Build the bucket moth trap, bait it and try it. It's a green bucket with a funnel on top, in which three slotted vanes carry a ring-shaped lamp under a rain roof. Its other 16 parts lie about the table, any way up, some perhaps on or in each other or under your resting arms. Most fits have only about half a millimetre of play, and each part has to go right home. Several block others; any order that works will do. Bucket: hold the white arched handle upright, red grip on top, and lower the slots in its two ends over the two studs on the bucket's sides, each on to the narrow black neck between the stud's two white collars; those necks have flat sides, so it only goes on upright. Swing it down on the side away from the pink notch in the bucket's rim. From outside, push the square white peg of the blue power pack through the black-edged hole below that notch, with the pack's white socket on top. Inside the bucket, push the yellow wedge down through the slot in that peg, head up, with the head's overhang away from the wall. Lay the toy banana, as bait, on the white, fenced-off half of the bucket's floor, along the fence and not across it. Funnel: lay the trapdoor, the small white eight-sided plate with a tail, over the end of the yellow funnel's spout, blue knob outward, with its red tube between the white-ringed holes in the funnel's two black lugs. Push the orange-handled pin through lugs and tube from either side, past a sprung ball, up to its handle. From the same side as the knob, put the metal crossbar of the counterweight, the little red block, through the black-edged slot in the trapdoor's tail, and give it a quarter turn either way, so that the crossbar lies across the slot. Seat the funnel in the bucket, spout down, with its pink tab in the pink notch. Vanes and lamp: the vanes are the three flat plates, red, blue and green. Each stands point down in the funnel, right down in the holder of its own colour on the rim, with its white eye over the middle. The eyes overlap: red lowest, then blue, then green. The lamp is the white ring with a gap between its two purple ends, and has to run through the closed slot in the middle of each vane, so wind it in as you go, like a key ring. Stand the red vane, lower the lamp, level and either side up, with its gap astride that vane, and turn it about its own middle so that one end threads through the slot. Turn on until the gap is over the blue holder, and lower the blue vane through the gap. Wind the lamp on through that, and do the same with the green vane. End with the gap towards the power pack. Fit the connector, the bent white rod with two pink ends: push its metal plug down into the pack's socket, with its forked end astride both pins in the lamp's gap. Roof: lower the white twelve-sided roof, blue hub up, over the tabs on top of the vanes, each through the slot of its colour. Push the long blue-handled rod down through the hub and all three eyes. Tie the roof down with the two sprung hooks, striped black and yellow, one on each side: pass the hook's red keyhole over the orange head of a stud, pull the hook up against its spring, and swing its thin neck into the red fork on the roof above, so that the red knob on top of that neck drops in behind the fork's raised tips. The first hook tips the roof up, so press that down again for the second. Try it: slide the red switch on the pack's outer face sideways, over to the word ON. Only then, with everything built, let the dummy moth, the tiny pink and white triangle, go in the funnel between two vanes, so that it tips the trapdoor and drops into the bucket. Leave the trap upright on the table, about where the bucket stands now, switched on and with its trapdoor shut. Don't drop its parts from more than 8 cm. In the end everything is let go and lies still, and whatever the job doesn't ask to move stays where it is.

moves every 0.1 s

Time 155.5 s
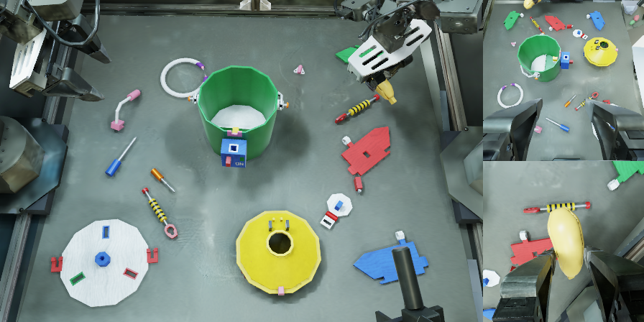C564 R561675374504600508582492557027 L450631345564577498503500600057

R470482498501489501490
R470483498501489501490
R465482498501487501490
R458480496501484501490
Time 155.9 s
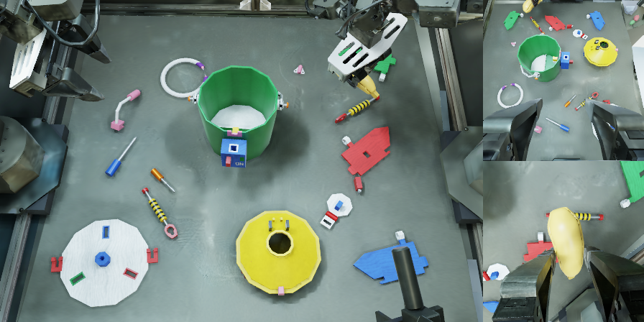C564 R551671373503600509573491568027 L450631345564577498503500600057

R456480495501483500490
R457481495502484501490
R458482495502484501490
R457483495501484501490
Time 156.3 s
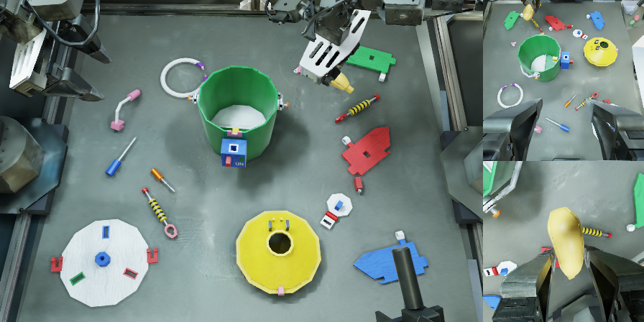C564 R537666371503599510558490581027 L450631345564577498503500600057

R456484494501483501490
R457484493501484502490
R458485493501484502490 L498501512500499501500
R456485493501484502490 L496500522501499502500
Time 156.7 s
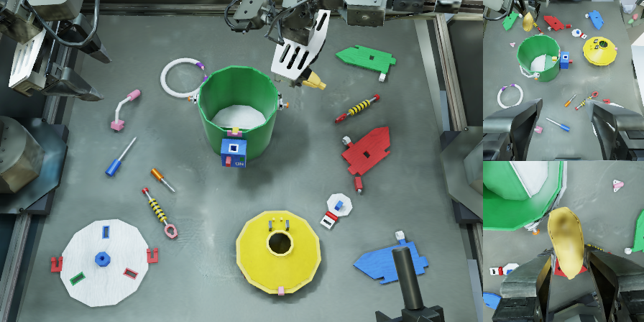C564 R523664370502599510542490590027 L450631346563577497504500600057

R458486494501485502490 L495499530501497503500
R459486494501485501490 L495499534500496503500
R459486494501485502490 L494499538500497502500
R459485494501485502490 L493497542499496501500
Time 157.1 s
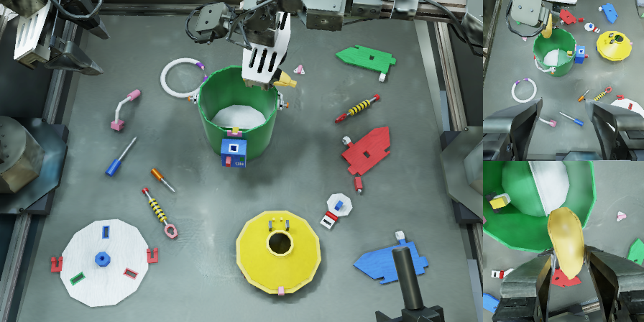C564 R510663368502599511525489596027 L448631359560580501502498600057

R472486495501489503490 L496497528499497501500
R477488495501491502490 L496497528498498500500
R479488496501492503490 L496496528499501498500
R479490496501492503490 L494496534
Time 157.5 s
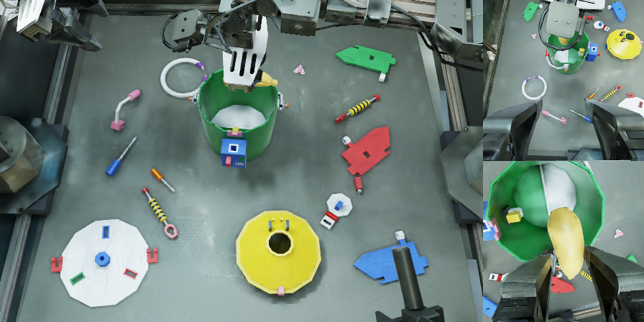C564 R503662368501599511516489598027 L446631368560580500501498600057

R482489497501493503490 L495497529498499498500
R488488497501495503490 L499497516
R492489497501497503490 L499496513499501498500
R494491498501498503490 L499496512499502497500
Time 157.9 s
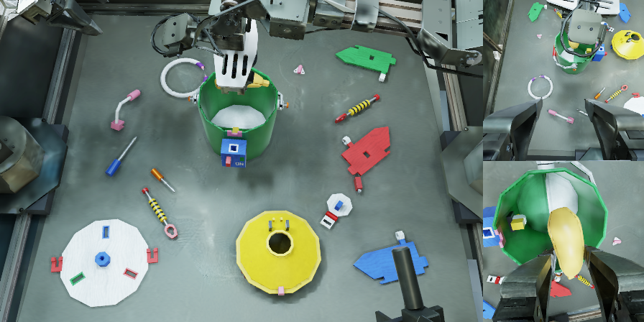C564 R499663367501599512511488599027 L445631375561579499502500600057

R495492498501498503490 L498496514499501497500
R495492496500498503490 L498496513
R495491497501498503490 L499496510
R495490497501498504490 L500496509500500498500
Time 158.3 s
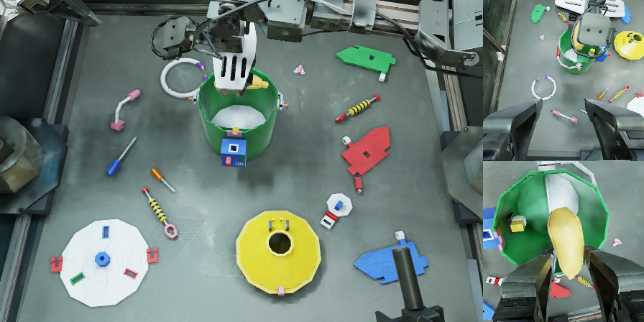C564 R499664367501599512510488599027 L444631380562578498502500600057

R495491498501498504490 L499496509500501497500
R496491497500498503490 L499496509
R497491498 L499496507
R498492497 L500496504
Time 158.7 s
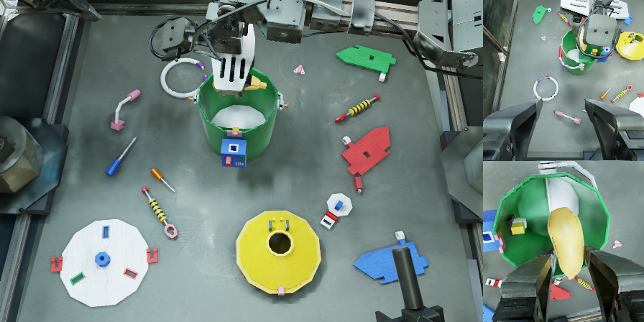C564 R498665367501599512510488599027 L444632382563578497503501600057

R497490497500499503490 L501495502
R497489498501499503490 L501495501
R497489498501499503490 L500496501
R498489498 L500496501
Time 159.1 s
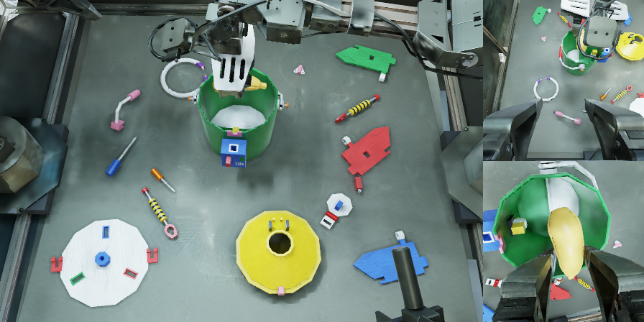C564 R498665367501599512510488599027 L444631382563577497503501600057

R497489499500499503490 L500497501
R498490498 L500498500
R499491500
R499493499
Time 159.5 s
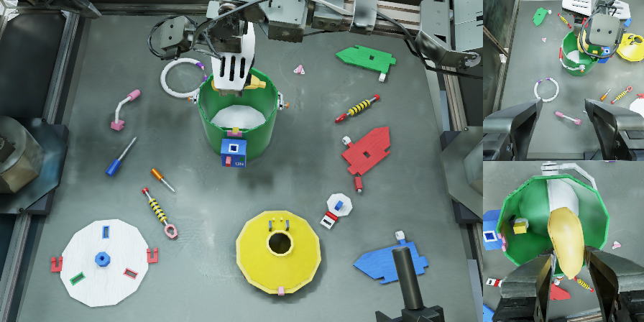C564 R497663367499599512509488599027 L444631383564577497503501600057

R499496500
hold
hold
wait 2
R501510502
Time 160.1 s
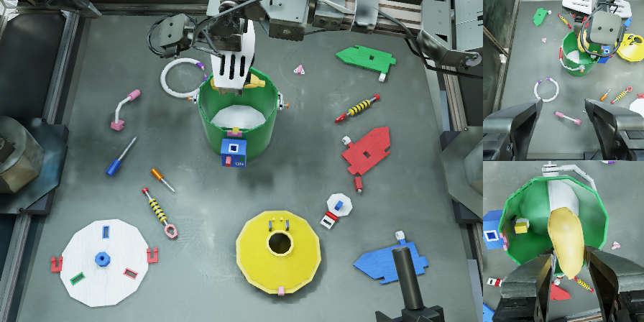C564 R497662367498599512509488599027 L444631383564577497503501600057

R501519503
R502528504
R502531505
R503532507
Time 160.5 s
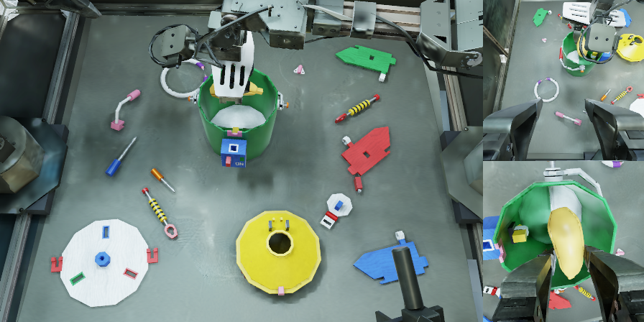C564 R496669367497599512508488599027 L444630383564577498503501600057

R504533508
R504534509
R504535509
R505528508500502497490
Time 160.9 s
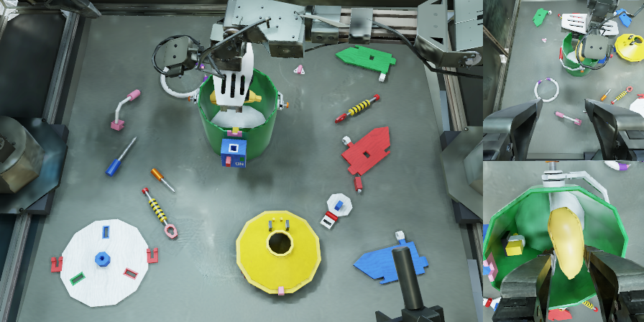C564 R496676368495599512508488599027 L444630383564577498503501600057

R506528507500502497490
R506527507500502497490
R506529507500502497490
R505523507500502497490
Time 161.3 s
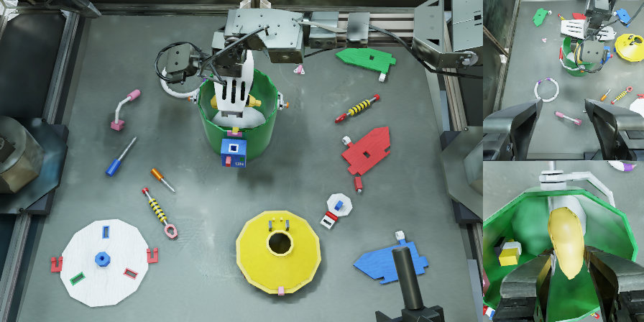C564 R496680368495599513507488599027 L444630383564577498503501600057

R506521507500502496490
R506521506500502496490
R506523506500502497490
R506523506499502497490
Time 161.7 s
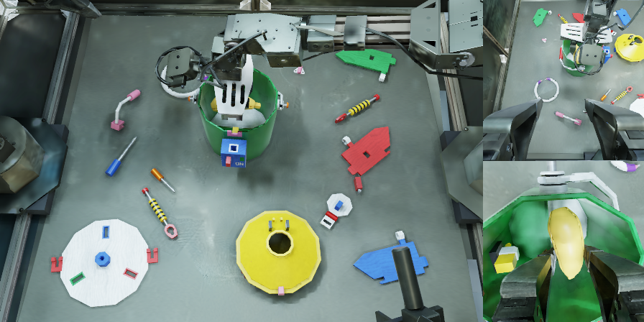C564 R496683368495599513507487599027 L444630383564577498503501600057

R506522507499502497490
R507520506499502497490
R507518506500502497490
R507517504500502496490
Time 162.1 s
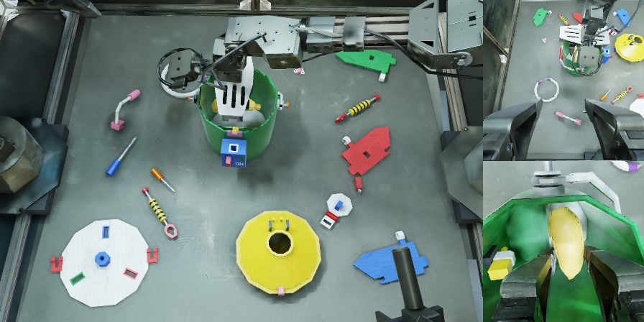C564 R496685369495599513507488599027 L444630383564577498503501600057

R506514505500502497490
R506514503499502497490
R506514503499502497490
R506514504500502497490
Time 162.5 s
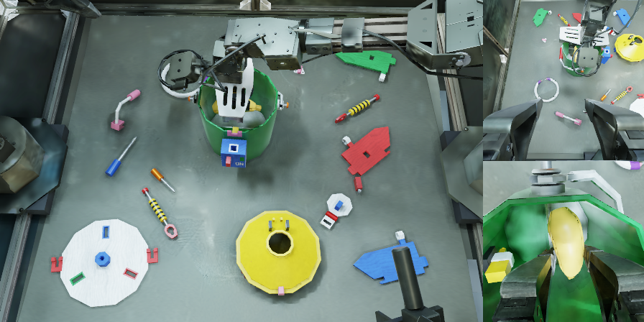C564 R496686369496599513507488599027 L444630383564577498503501600057

R504511503
R503507502
R502503501
hold
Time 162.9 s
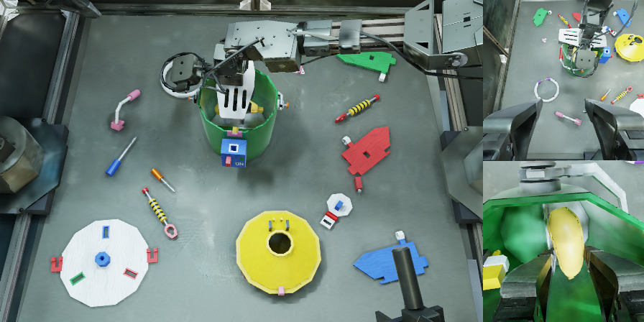C564 R497689370498599513509488599027 L444630383564577498503501600057

hold
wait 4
R500500500500500500514
R499500500500500500513
R499499500500500500510
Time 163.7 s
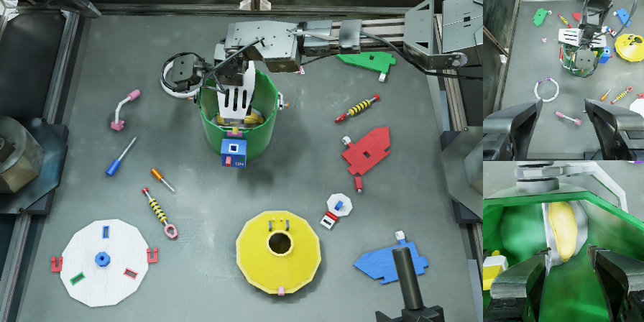C564 R498689370498599513509488599038 L444630383564577498503501600057

hold
hold
hold
hold
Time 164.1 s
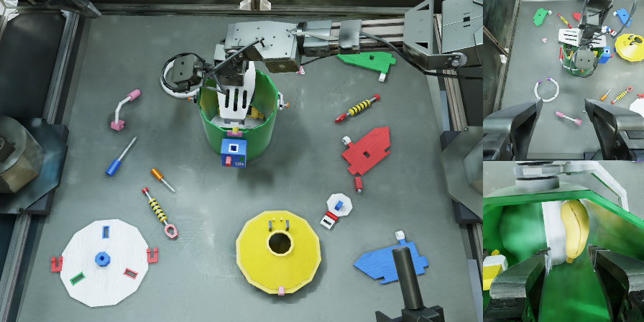C564 R498689370498599513509488599039 L444630383564577498503501600057

R498499500
hold
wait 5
R500484498
R500470496
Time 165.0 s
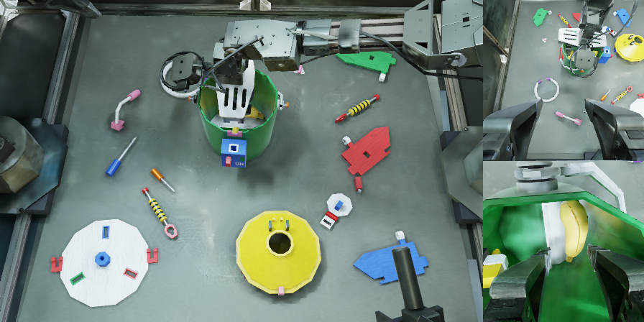C564 R498687370499599513509488599039 L444630383564577498503501600057

R500450492
R500435490
R503435485499496502500
R507441479499493501500
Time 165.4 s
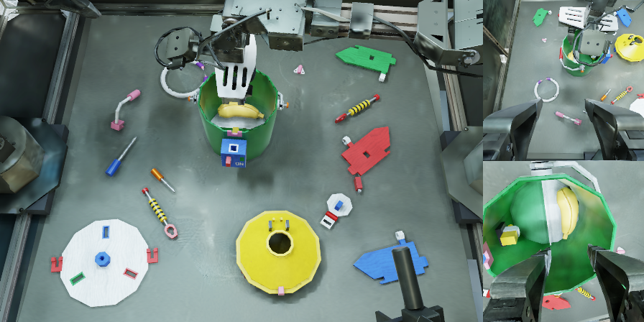C564 R499670368500599512509488599039 L444630383564577498503501600057

R512454476498490501493
R517465475498488500493
R523476472498485501495
R529488470498482500500
